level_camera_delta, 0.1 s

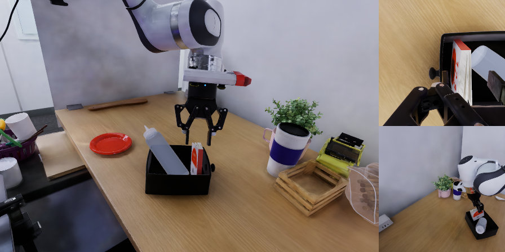R 50 278 458, 1 93 -36, -100 -1 -5, 55. Camera 399, 4 45 89, 100 -9 0

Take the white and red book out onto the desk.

R502523496502499499501
